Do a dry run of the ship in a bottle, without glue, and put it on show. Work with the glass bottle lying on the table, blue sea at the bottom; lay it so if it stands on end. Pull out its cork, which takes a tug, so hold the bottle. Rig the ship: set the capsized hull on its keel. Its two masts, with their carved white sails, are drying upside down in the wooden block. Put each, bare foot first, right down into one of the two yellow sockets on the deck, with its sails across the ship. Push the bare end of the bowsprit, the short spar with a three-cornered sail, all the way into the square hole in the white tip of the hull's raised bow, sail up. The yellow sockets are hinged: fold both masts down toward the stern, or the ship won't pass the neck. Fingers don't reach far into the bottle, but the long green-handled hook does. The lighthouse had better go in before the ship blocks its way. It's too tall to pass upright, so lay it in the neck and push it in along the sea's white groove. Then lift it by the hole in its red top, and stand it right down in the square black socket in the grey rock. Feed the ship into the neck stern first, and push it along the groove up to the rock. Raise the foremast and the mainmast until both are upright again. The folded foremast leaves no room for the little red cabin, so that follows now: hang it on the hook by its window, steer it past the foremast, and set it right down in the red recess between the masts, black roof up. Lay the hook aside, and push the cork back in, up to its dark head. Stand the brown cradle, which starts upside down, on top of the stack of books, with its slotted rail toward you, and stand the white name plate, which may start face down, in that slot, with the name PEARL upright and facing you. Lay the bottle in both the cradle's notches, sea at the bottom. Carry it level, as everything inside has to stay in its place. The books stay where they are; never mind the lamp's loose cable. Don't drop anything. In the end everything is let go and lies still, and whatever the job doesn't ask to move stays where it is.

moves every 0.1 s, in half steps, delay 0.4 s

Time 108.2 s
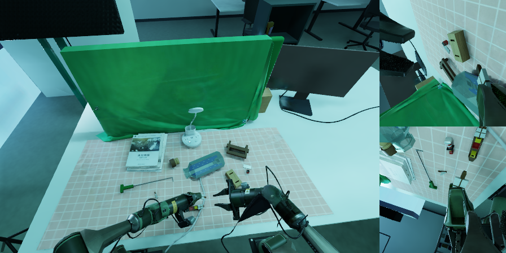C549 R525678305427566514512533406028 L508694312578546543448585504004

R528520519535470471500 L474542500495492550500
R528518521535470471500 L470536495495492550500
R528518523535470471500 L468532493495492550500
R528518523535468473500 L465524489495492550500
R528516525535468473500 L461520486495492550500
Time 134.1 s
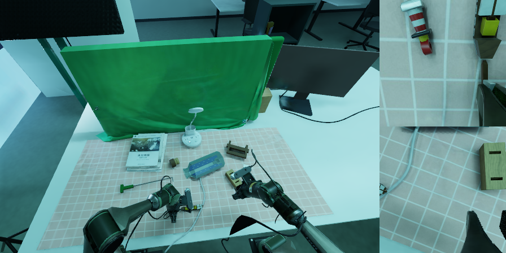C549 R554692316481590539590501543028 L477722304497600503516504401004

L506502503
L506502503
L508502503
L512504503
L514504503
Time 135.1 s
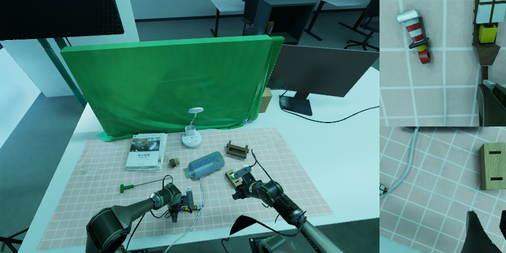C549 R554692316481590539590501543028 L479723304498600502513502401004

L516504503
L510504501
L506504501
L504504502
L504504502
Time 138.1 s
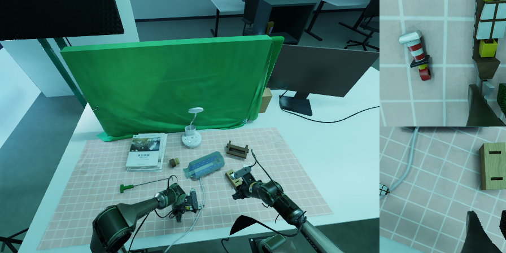C549 R554692316481590539590501543028 L483724304498600502514503401022

L501442516501494494500
L501442530503488488500
L502470544504480482505
L502494548506478480505
L504508547506478480500
L509508535505486484500
L506510527505490488506
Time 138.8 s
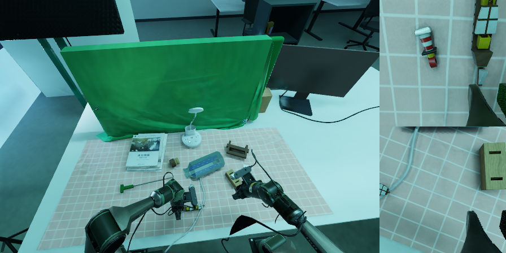C549 R554692316481590539590501543028 L483716306501600503518502402023

L504512522503490490506
L502514522503490490500
L502514522503490490500
L502516522503492492500
L502516522501492492500
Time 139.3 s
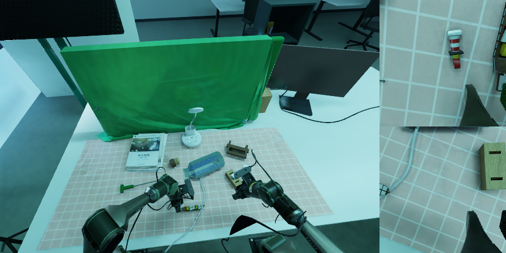C549 R554692316481590539590501543028 L483715313511599506531503405030

L502516520501492492500
L501514514501494494500
L501512508
L501510506
L502510504
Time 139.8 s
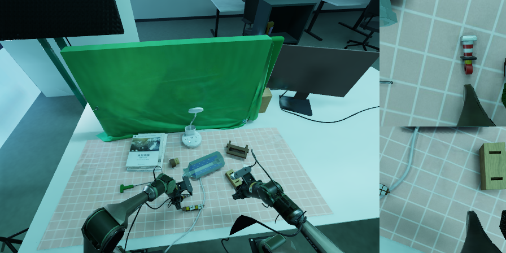C549 R554692316481590539590501543028 L483717317517598509537502407032

L502510504
L502510504
L500508504
L500504502
hold
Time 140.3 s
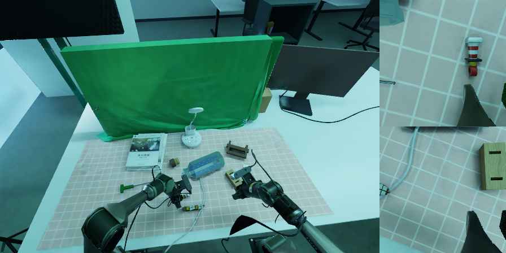C549 R554692316481590539590501543028 L483717318518598509540501408032

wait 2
L504514500
L508526501
L510536501500500500495
L510538503500500500495
L512538503500500500492
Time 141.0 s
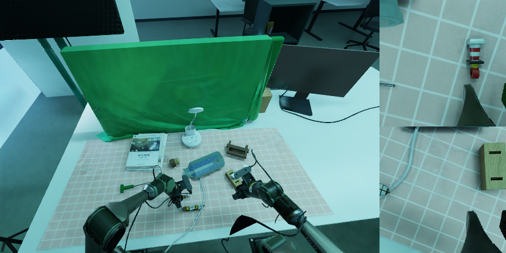C549 R554692316481590539590501543028 L483718318518598509539501408032

L512538501500500500495
L510524501500500500494
L508510499
L506502499
L504498498
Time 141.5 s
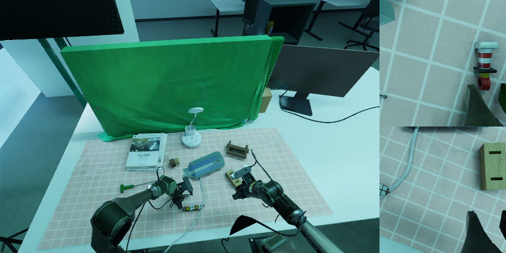C549 R554692316481590539590501543028 L484726319518598509540501409024

L504498498
L504498498
L504498498
hold
hold
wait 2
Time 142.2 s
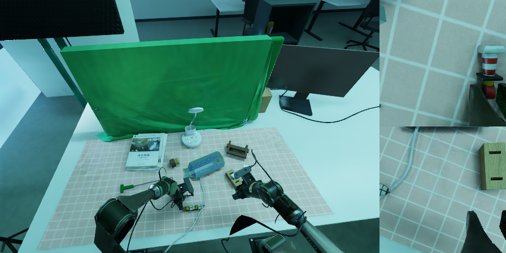C549 R554692316481590539590501543028 L485728319518598509540501408020

L500500500500500500495
L500500500500500500495
L500500500500500500493
L500500500500500500494
L500500500500500500495
L500500500500500500495
L500500500500500500495
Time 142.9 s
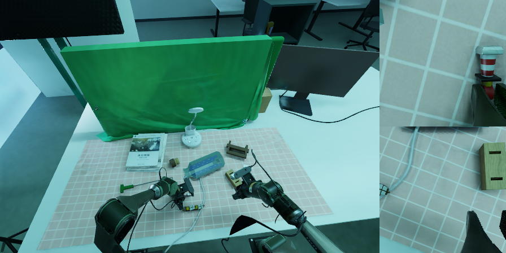C549 R554692316481590539590501543028 L485728319518598509540501408014

L500500500500500500495
L500500500500500500495
L500500500500500500506
hold
L500478500
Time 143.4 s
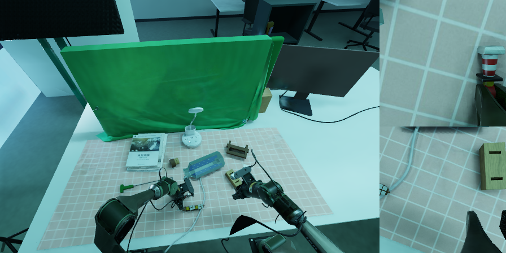C549 R554692316481590539590501543028 L485728319518598509540501408007

L500458500
L489450527500498500500
L479448556502496500500
L477464550
L473478558502498500500
L470492560500498502500
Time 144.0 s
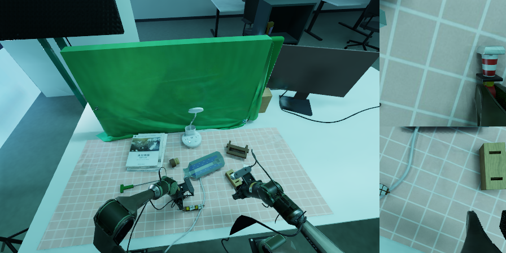C549 R554692316481590539590501543028 L485726319518598508540501408007

L470494564
L478496544
L483496535500498500500
L485496531
L485496533
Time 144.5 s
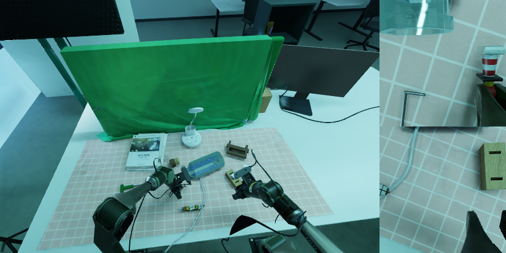C549 R554692316481590539590501543028 L481721331518598511543502410007

L485496531
L488496525
L488496521498498500500
L490496519
L488496519
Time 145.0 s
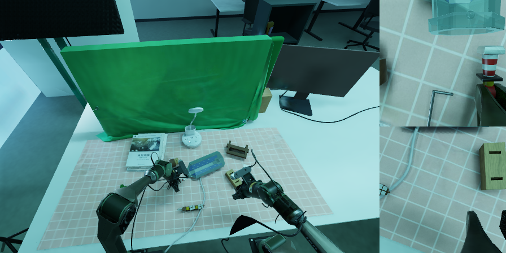C549 R554692316481590539590501543028 L478721338518598512544503410007

L488496519
L491496513
L493496507
L496496504
L496496502
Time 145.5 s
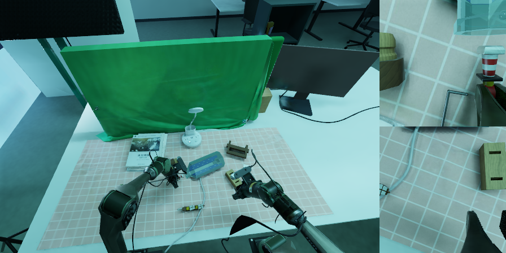C549 R554692316481590539590501543028 L477721342518598512546502411007

L496496502
hold
hold
hold
hold
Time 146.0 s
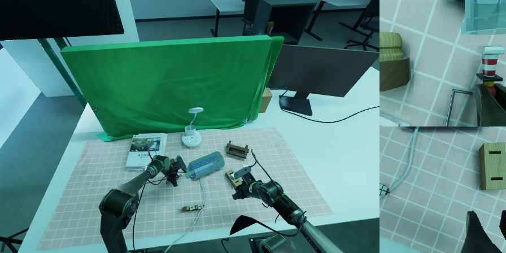C549 R554692316481590539590501543028 L476720344518598511545502411007

R484494525491508509515 L516500503500500502490
R469486549480518518515 L529500509
R470486545482516518508 L528500507
R467490549480518520515 L528500507
R467492557480518522514 L528500507
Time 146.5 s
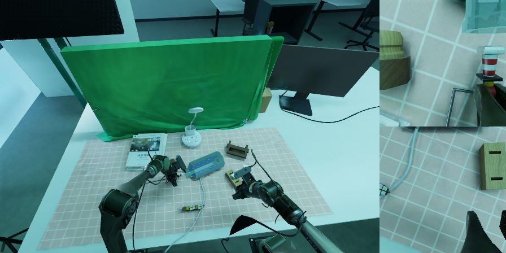C549 R553692317481590540590501543032 L476720344518598511545502411007

R471492552482516520507 L526500506
R471496558482516522515 L526502506498500504494
R470498566480516524515 L526502506
R472498560482516520508 L522502506
R474500566484516523515 L516504503
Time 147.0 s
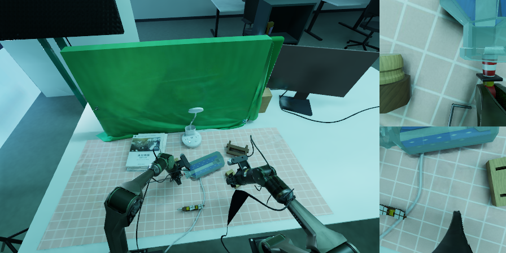C549 R547689328474591532594517530056 L482720346518598511545501411007

R476502570484516527515 L512508505
R480502566484516525507 L510508503
R481504571484516527515 L506506503
R485506575484516527515 L504502500
R487506571485514527508
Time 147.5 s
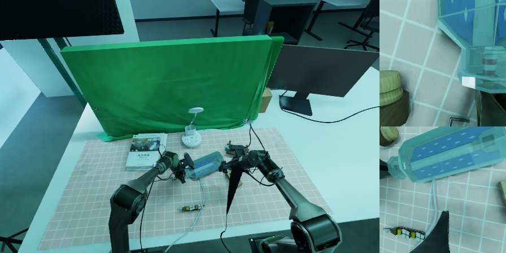C549 R542688342464589526593533516081 L486720347518598509545500411007

R492504545490508517500 L502500500502500502514
R494500518495504510500
R496498504 L502500500502500500496
R496498502 L500500500500500500489
hold
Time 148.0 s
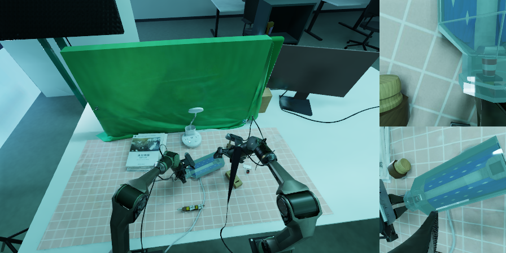C549 R539689357452585523587549501099 L487721348518598509545500411008

hold
hold
hold
hold
hold
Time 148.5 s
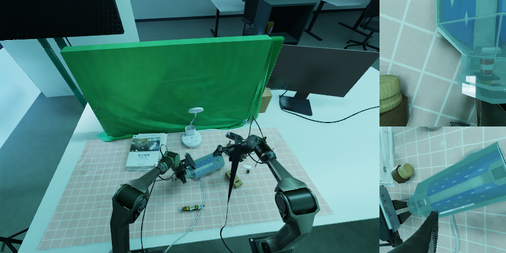C549 R539689359451584523586551500099 L487721348517598509545501411008

hold
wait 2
L500500500500500500510
L500500500500500500510
L500500500500500500506
hold
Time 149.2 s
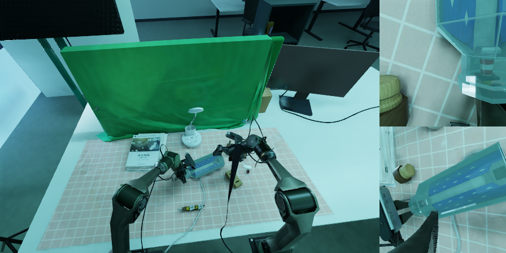C549 R539689359450584523586551499099 L487721348517598509545501411008

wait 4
L482494494
L463486487
L448466477
L440448470
L458456476
L454458480
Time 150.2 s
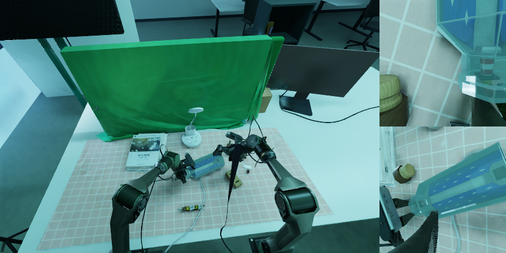C549 R539689359450584523586551499099 L486721347517598509545501411017

L446456481498504500500
L444456481
L431474488496504500500
L422494495496506500500
L418508499496508502500
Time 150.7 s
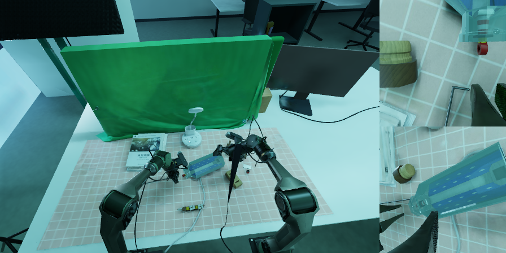C549 R539689359450584523586551499099 L476712345517598511545502411017

L414512498496508502506
L414512496498508500506
L416514492498510498500
L417514488498510498505
L415512486498510498505
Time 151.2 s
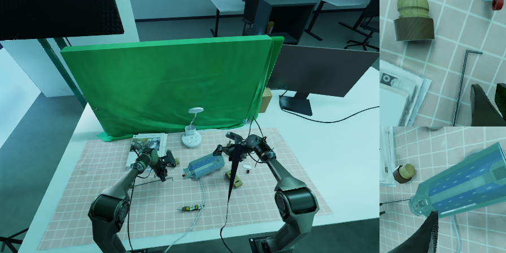C549 R539689359450584523586551499099 L461709345516598509543502410018

L417512484498508498500
L418512478498508496505
L418512474498508496500
L420512473498510496500
L423510469500510496505
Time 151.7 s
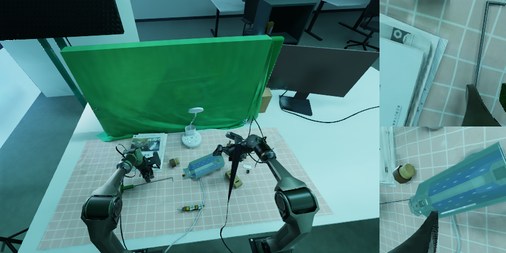C549 R539689359450584523586551499099 L443712345516598508538501407027

L423510463500510496500
L429512463501508494500
L452506472500506496500
L464504473500506496500
L471506471500504496500
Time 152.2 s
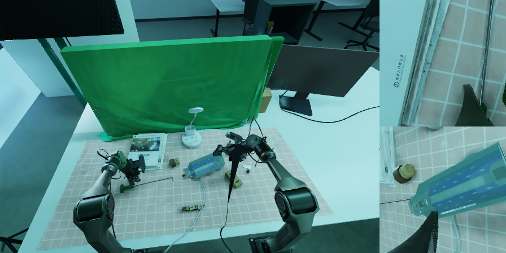C549 R539689359450584523586551499099 L424715342518598507533501406035

L472504471501504494500
L476504476
L482502480
L488502481500504496500
L490502481
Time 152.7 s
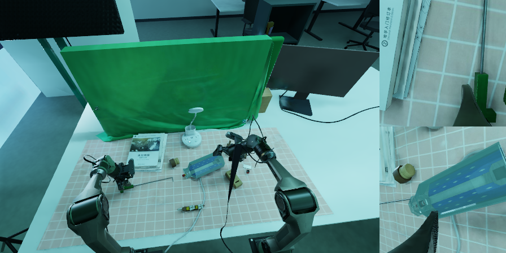C549 R539689359450584523586551499099 L413716338520598507530501405036

L490502481
L491500483
L491500483
L497502486
L503502488
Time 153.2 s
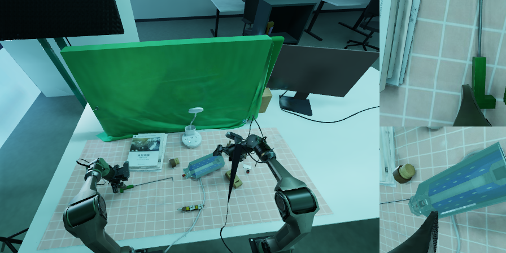C549 R539689359450584523586551499099 L408717335521597508528502404036

L507500489
L507500489
L507500489
L507500489
L507500493
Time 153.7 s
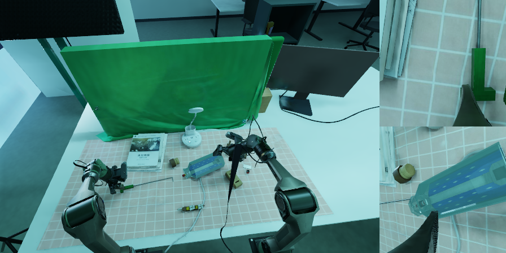C549 R539689359450584523586551499099 L406717334521597509528503404036

L505498494
hold
hold
hold
hold
L503516506502502500500
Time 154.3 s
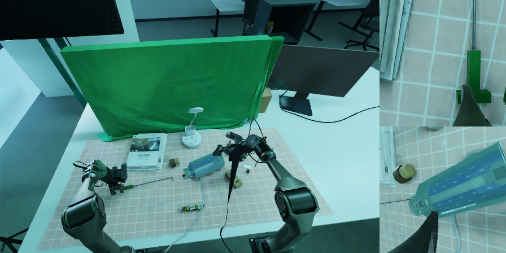C549 R539689359450584523586551499099 L407717333522597508528501404036

L505532512504502502500
L509544515
L509552517
L513554511500500500493
L516554505498502500492
L512540505498502500492
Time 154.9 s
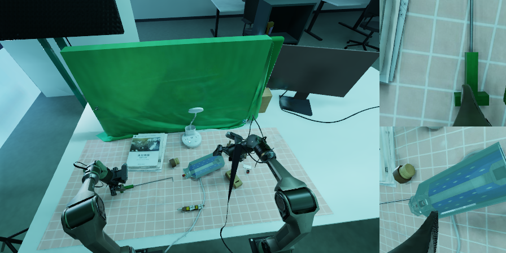C549 R539689359450584523586551499099 L408719333523597508527501404036

L506524505
L501514506
L501510506
L501510506
L501510506
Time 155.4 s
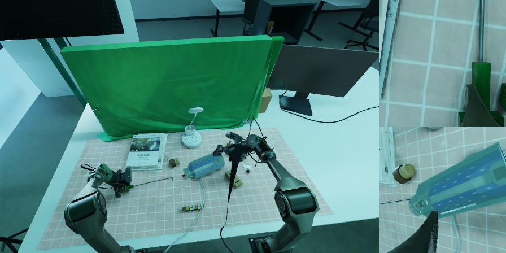C549 R539689359450584523586551499099 L410727333523597507527501404026

L501510506
L500506504
hold
hold
hold
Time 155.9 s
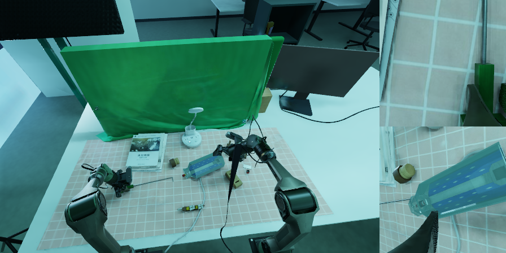C549 R539689359450584523586551499099 L410728334522597508527501404026

L500500502500500500475
L500500500500500500475
L500498502500500500488
L500498502500500500488
L500500500500500500488
